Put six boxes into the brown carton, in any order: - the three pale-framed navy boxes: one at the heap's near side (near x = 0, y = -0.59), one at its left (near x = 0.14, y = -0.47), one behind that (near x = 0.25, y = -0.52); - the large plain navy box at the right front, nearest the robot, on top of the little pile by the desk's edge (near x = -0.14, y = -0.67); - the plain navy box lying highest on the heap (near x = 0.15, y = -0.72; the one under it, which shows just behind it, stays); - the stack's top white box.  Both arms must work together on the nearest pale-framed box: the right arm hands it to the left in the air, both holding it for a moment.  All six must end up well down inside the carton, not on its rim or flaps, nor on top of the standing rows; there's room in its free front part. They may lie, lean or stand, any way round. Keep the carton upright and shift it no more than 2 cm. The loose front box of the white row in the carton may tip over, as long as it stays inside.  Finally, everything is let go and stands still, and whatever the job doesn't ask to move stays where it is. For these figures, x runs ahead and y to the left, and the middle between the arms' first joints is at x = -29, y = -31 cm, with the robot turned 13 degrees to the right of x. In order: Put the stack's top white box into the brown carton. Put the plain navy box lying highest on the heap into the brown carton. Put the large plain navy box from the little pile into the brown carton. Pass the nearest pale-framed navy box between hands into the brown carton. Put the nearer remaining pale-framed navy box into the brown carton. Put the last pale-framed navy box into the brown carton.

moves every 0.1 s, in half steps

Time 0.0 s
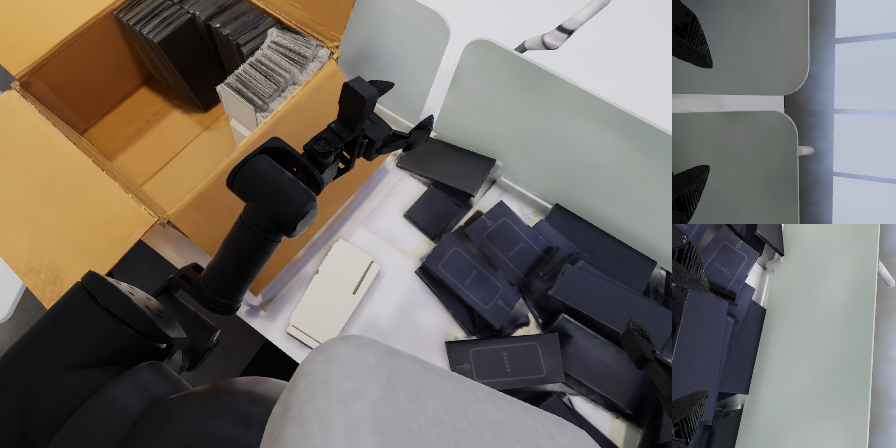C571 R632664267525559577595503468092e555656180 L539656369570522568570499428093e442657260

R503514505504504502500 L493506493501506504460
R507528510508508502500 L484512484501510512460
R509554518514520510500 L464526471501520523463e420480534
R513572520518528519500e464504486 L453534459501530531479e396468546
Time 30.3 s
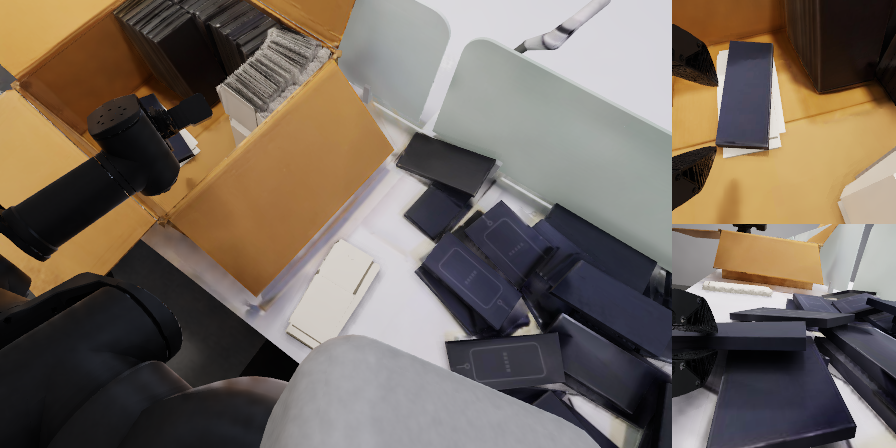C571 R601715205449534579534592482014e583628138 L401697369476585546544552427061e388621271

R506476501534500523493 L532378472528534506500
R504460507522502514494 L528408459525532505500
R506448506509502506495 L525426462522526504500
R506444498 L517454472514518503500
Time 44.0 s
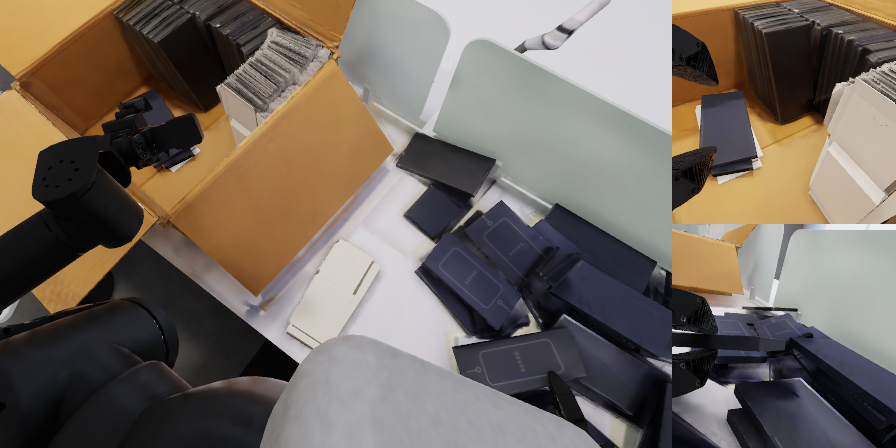C571 R601698246486535592533590471015e563637133 L409674364489572568524569431061e380615249

R488488511501496504490 L511490491503506501489
R477476520500494507490 L521480481507510500489
R459450547503486515490 L545460460514522500491
R441432566503480522490 L567444441521532498500
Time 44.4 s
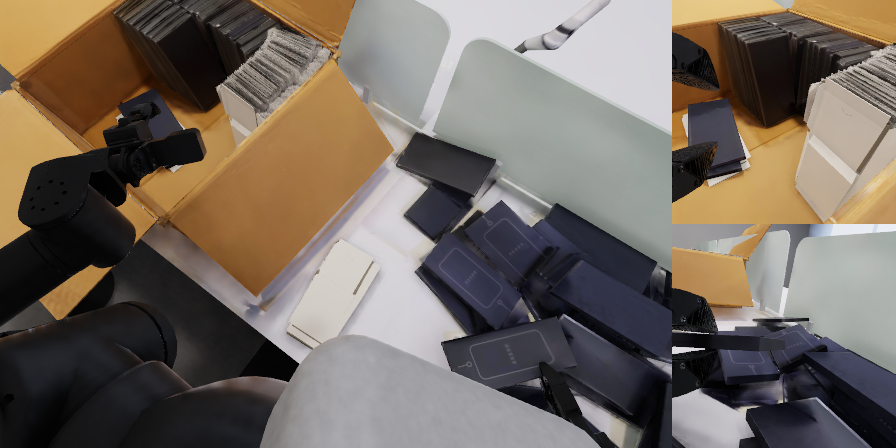C571 R594691252476533591525593473015e565638135 L417668359498566575515574435051e380613240

R435422582501478523490 L575438426522534497500
R430424585499476524490 L576440423524534496500
R429430591498480523490 L579448421526536495500
R431436594497482521490e529526572 L579456416524536493500
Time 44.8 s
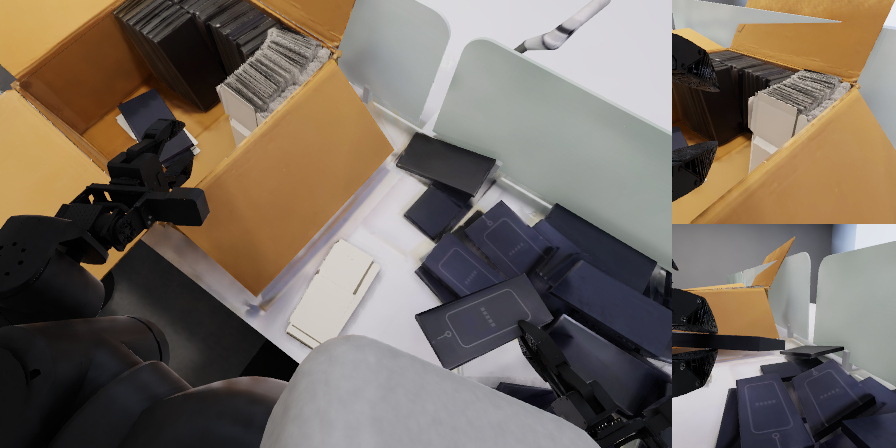C571 R579677269457529586512596473015e573641147 L436655344523550584502586449051e382602217

R425442596498488516490e512528569 L578468412522538493500
R425444600498492511490 L579478409519538492500
R415448600501494509490 L573494411517538493500
R416448602505498504490 L573502415517540493500
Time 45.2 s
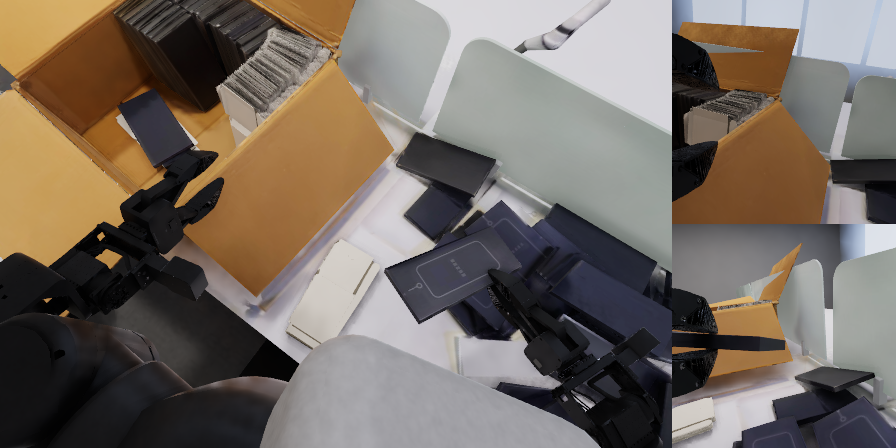C571 R565667289452527584506596472015e572648160 L454648326550533580495593465051e385589207

R415450600509500503490 L571512423516542494500e482468527
R415452600514502503490 L574514431516544494500e472488545
R416456602517502503490 L580516444517544493500
R415456600522500504490 L581514456516542492500
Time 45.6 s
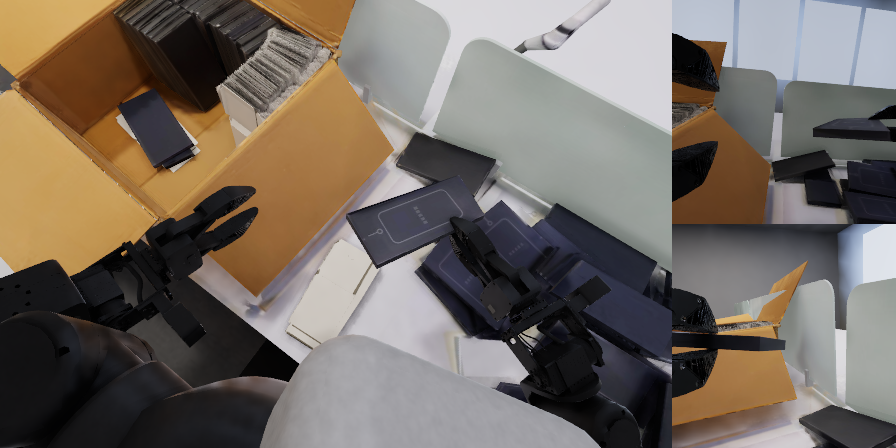C571 R548658310453517587503598482015e564654174 L471650312575520563491598480051e381589215

R430464585523498506490 L590510473518542491500
R441474571522496507490e502500554 L598508485522542490500
R463484549515498504490e522494533 L600504503519534489500
R472494531507496500490 L602504516515526490500
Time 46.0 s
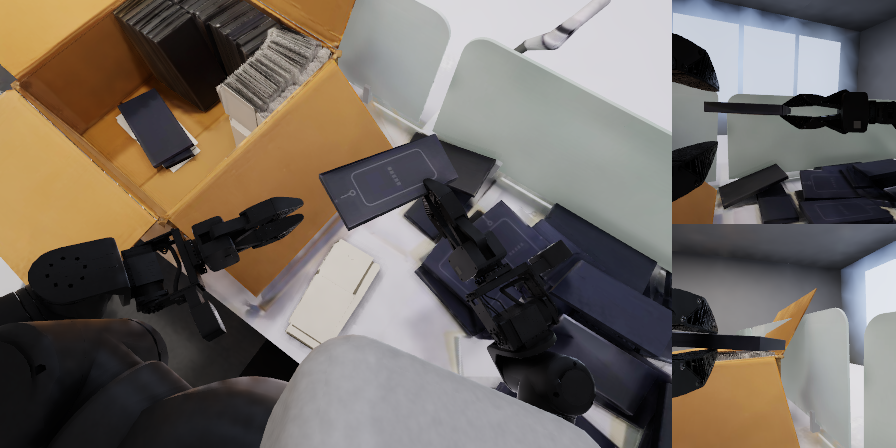C571 R538653323452503588499600496015e562655184 L490651310590507543494600495051e377602232

R487500513 L589504525508514494500
R496500505 L577504528502506499500
Re524492493 L552500520
Re531490492 L536500514
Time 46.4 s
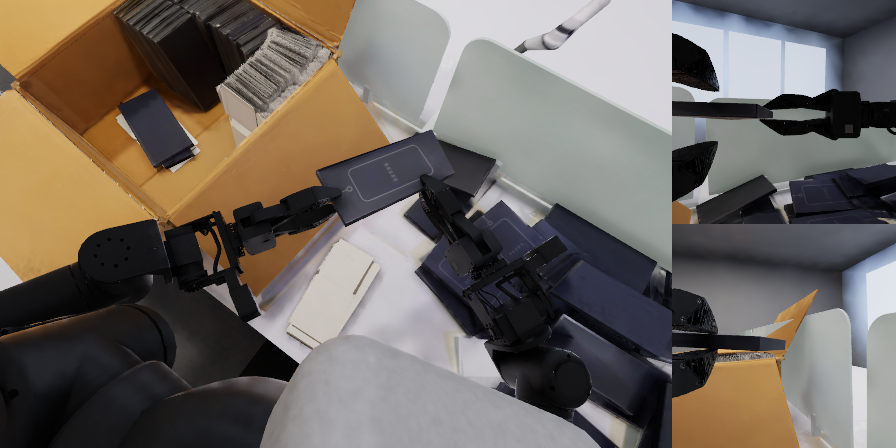C571 R537653324452503588499600496015e564654185 L504651315592505539495600498051e379613244

L516504509
L505502504
hold
hold
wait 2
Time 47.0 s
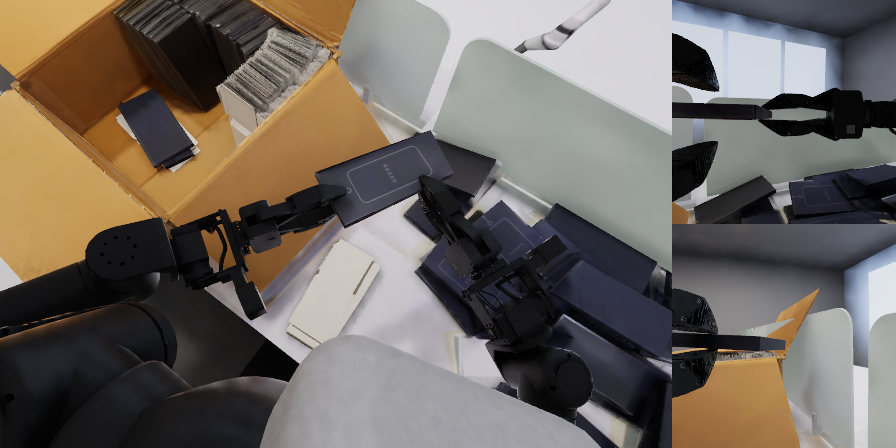C571 R537653324451503587499600496015e566653184 L505652315592505539495600498051e380615245

hold
hold
hold
L500494500500500500460
L500490500500500500460
